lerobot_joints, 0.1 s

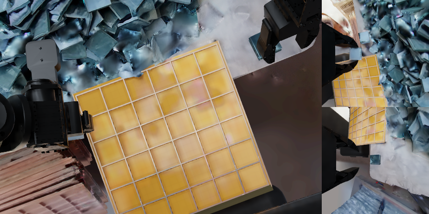R joints -41 -38 57 -63 -128 73 -67, 324 -270 108, -27 -3 -96, 5 -100 1, 57. L joints -28 32 -50 -83 99 64 59, 341 159 69, 4 0 -100, -23 -97 -1, 47. Camera 165 43 1002, 16 -6 -99, -37 -93 0
{"right_j1.pos": -40.7, "right_j2.pos": -37.7, "right_j3.pos": 56.9, "right_j4.pos": -63.4, "right_j5.pos": -128.5, "right_j6.pos": 73.3, "right_j7.pos": -66.5, "right_grip.pos": 61, "left_j1.pos": -28.0, "left_j2.pos": 31.6, "left_j3.pos": -49.9, "left_j4.pos": -82.8, "left_j5.pos": 99.0, "left_j6.pos": 63.7, "left_j7.pos": 59.4, "left_grip.pos": 49}

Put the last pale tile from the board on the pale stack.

{"right_j1.pos": -40.8, "right_j2.pos": -37.9, "right_j3.pos": 56.9, "right_j4.pos": -63.7, "right_j5.pos": -128.6, "right_j6.pos": 73.4, "right_j7.pos": -66.6, "right_grip.pos": 63, "left_j1.pos": -29.4, "left_j2.pos": 34.2, "left_j3.pos": -46.8, "left_j4.pos": -76.2, "left_j5.pos": 100.3, "left_j6.pos": 62.8, "left_j7.pos": 55.3, "left_grip.pos": 43}
